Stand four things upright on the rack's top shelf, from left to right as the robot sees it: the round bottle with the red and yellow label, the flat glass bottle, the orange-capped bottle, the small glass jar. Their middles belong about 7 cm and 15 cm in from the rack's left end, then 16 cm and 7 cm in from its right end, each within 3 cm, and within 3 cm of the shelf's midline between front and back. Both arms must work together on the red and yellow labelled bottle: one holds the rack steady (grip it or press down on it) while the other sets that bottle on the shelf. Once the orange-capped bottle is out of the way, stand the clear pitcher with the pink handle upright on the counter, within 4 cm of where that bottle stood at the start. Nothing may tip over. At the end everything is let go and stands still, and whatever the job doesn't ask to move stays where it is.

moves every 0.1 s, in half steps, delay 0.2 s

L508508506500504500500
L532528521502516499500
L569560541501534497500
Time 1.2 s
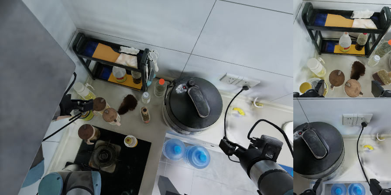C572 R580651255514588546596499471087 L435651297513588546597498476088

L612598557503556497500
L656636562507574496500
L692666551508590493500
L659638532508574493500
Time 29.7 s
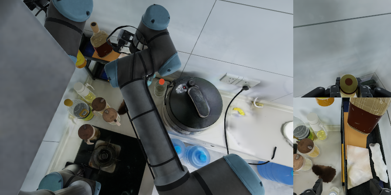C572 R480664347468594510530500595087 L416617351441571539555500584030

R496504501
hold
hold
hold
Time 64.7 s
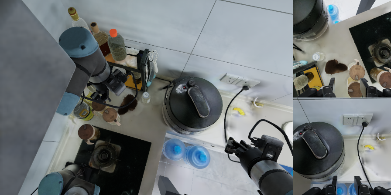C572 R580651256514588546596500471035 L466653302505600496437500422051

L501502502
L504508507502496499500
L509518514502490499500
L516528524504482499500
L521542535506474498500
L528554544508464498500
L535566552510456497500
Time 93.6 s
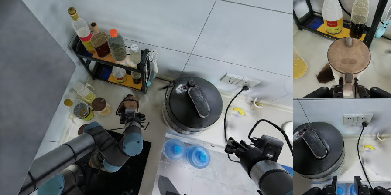C572 R580651256514588546596500471035 L480720298492581558599500512019

L541502531500534500490
L541502531500534500490
L541500531500534500490
L541500531500532500490
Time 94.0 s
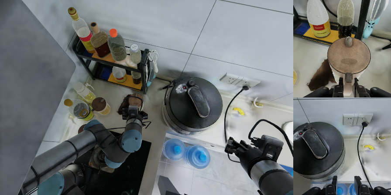C572 R580651256514588546596500471035 L485720302500581559600500499019

L541500531500532500490
L541500531500532500490
L541500531500532500490
L541500531500532500490
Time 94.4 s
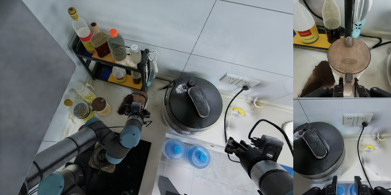C572 R580651256514588546596500471035 L489720306508581558599500485019

L541502531500532500490
L541502531500532500490
L539502532499532498490
L539502532499532498490
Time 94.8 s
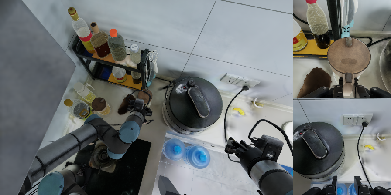C572 R580651256514588546596500471035 L494720309516581557596501472019

L537502532499530498490
L537502532500530500490
L536502535500528500490
L536502535500526500490
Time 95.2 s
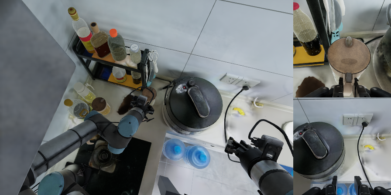C572 R580651256514588546596500471035 L499720313524581554592500460019

L535502537500526500490
L535504537500524500490
L533504538500522500490
L531506539500520500490
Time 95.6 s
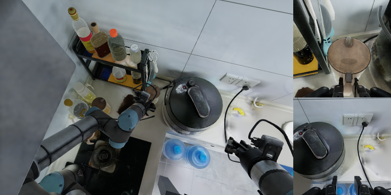C572 R580651256514588546596500471035 L503720317529581551587500450019

L529506539500518500490
L527506540498518501490
L527508540498518501490
L527508540498518501490
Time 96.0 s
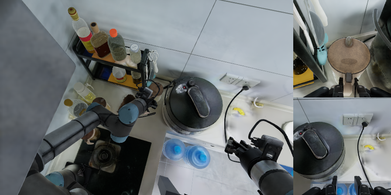C572 R580651256514588546596500471035 L507720321534581549582500443019

L527512540500516500490
L527514540500516500490
L524522536499514498490
L523526533499514498490
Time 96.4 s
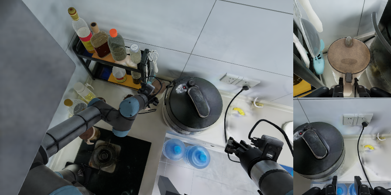C572 R580651256514588546596500471035 L510721326537581546578501437019

L517532526499510498490
L514534519500508500490
L508532512
L507530508
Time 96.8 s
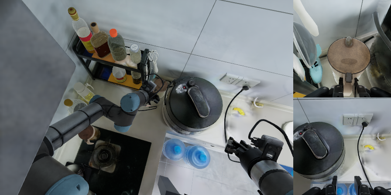C572 R580651256514588546596500471035 L512724330539581544574500433019

L504526505
L503522503
L503516501
L503510501
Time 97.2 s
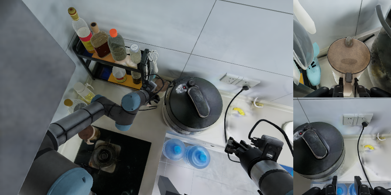C572 R580651256514588546596500471035 L513727331540581543573501432019

L500508500499502498527
L500506500499502498527
L500504500499500498527
L499504498498500501527
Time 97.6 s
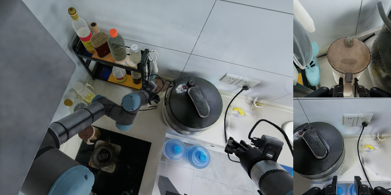C572 R580651256514588546596500471035 L513729331540581543573500431019

L496496493498500501517
L491488490
L487478485
L484466484
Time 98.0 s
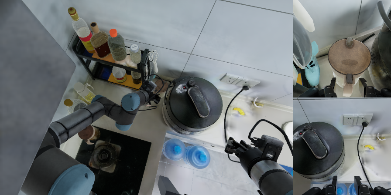C572 R580651256514588546596500471035 L513729331541581543572500431046

L484462482
L481460481
L481460481
L481460481
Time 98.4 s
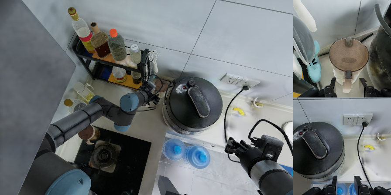C572 R580651256514588546596500471035 L511726330541581542572500431046

L481460481
L481460481
L481458481
L481458481
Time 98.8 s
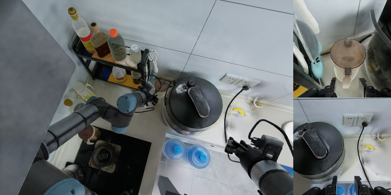C572 R580651256514588546596500471035 L509722327541581542572500431046

L485468486
L491476490
L494486494
L497492497
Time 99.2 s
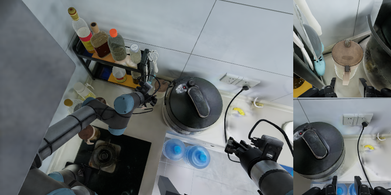C572 R580651256514588546596500471035 L507718325541581542572500431046

L497494499
L499496498
L500496500
hold
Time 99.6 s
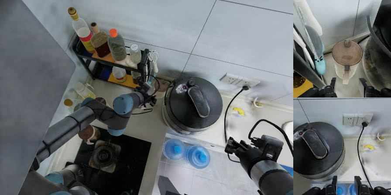C572 R580651256514588546596500471035 L507717325541581542572500431046

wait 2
L494494502
L482476508500496500500
L457450518499492503500
L429420527497486503500
L396388530497480503500
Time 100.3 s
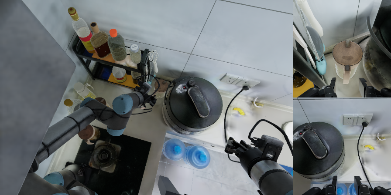C572 R580651256514588546596500471035 L506715325540581542573500431046

L367360529495474504500
L340338519495468504500
L318322500493464504500
L356360495495472504500
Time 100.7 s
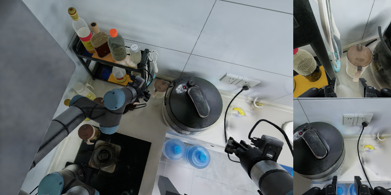C572 R580651256514588546596500471035 L495703328536582544578500437046

L345356475493470504500
L339354454493470504500
L323344430493466504500
L318342406493464504500
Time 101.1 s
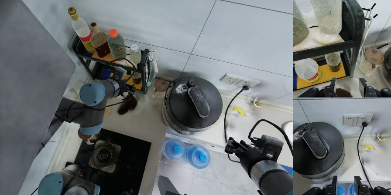C572 R580651256514588546596500471035 L475685328528584546585500448046

L359380418494472502500
L368392405494472502500
L379404395494472502500
L385412387492472502500
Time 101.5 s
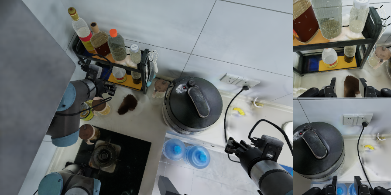C572 R580651256514588546596500471035 L455667319521586547592500460046

L397422386494474502500
L415436397494478502500
L439454419496484501500
L462472447498488501500
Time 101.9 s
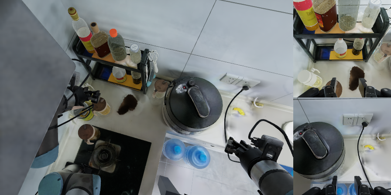C572 R580651256514588546596500471035 L441656306515587547595500470046

L478484469498494501500
L489492485
L494496494
L497496499
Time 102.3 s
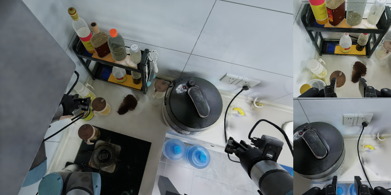C572 R580651256514588546596500471035 L436652298512588546597500475046

hold
hold
hold
hold
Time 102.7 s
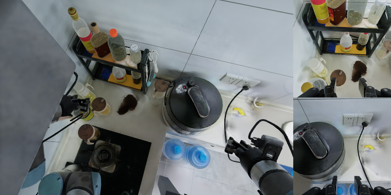C572 R580651256514588546596500471035 L435651297511588546597500476046

hold
hold
hold
hold
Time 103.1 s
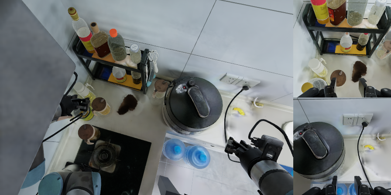C572 R580651256514588546596500471035 L435651297511588546597500476046

hold
hold
hold
hold
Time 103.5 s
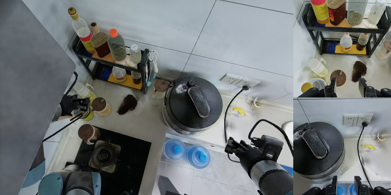C572 R580651256514588546596500471035 L435651297511588546597500476046

hold
hold
hold
hold
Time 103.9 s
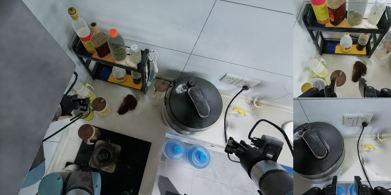C572 R580651256514588546596500471035 L435651298511588546597500476046

done
